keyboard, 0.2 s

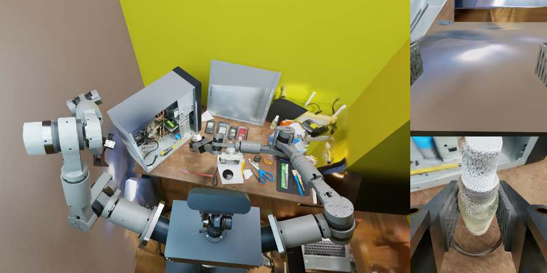R -45 1136 698, -35 71 62, 87 -1 49, 27. L -395 859 448, 0 100 0, -9 0 -100, 81. Camera 1210, 1 84 54, 100 -1 0

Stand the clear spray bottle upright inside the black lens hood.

R> f3 x5
